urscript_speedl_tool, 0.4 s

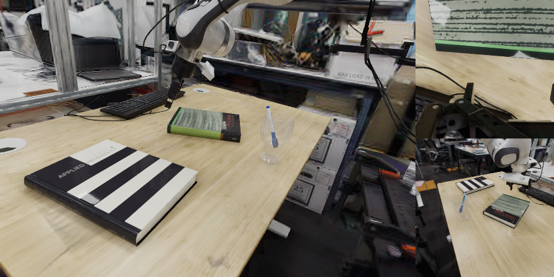R -106 274 838, -30 95 3, -2 2 -100, 87. Camera 346, 5 43 90, 99 -11 0

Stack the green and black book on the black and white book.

speedl(in_tool([-0.001, -0.002, 0.002, 0.00, -0.01, 0.03]), a=5)
rq_move(1)
